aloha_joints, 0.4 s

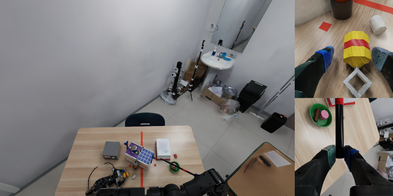R joints -56 109 -52 81 67 -37 76, 150 -380 203, 74 35 -58, 67 -35 65, 11. L joints -15 -33 60 31 -1 -27 -57, 218 137 19, 40 -82 -42, -90 -43 -1, 57. Camera -86 -20 1222, 70 -3 -71, -3 -100 2
[-0.260, -0.574, 1.047, 0.549, -0.022, -0.474, -0.998, 0.61, -0.971, 1.897, -0.913, 1.411, 1.164, -0.651, 1.331, 0.12]

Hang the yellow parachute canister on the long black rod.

[-0.266, -0.560, 1.051, 0.523, -0.012, -0.476, -1.020, 0.17, -0.971, 1.898, -0.913, 1.411, 1.164, -0.651, 1.331, 0.00]
